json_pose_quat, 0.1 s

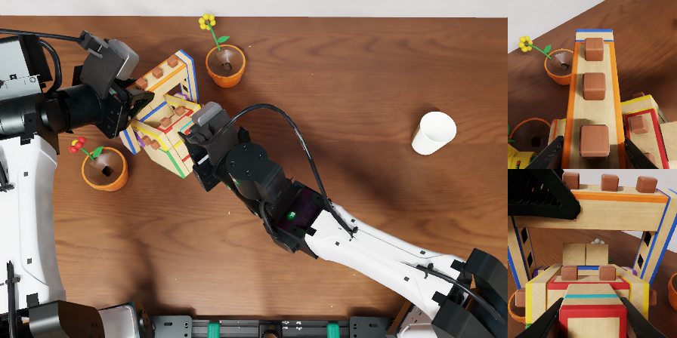R 320 135 263, 69 68 -25, 69 -72 -5, 32. L 374 215 299, 56 -58 -59, -69 -73 6, 31. Camera 24 31 901, 34 0 -94, 0 -100 0
{"right": {"position": [0.320, 0.135, 0.263], "rotation": [0.246, -0.739, -0.281, -0.561], "gripper": 0.032}, "left": {"position": [0.374, 0.215, 0.299], "rotation": [0.193, 0.834, -0.317, 0.408], "gripper": 0.031}}

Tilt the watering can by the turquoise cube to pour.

{"right": {"position": [0.323, 0.127, 0.232], "rotation": [0.216, -0.758, -0.292, -0.542], "gripper": 0.030}, "left": {"position": [0.376, 0.204, 0.328], "rotation": [0.204, 0.803, -0.343, 0.443], "gripper": 0.000}}
